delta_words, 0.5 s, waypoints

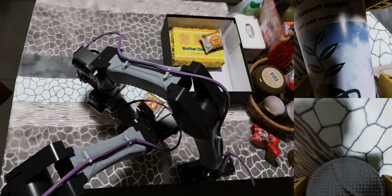R -51 687 272, -3 100 3, 57 0 82, 79. L 30 696 220, -25 70 67, 68 -37 63, 74. Camera 730, 12 92 37, 99 -13 0

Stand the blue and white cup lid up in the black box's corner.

R right 4 down 6 near 1 tipright 1 close 7 L right 0 tipaway 0 close 16
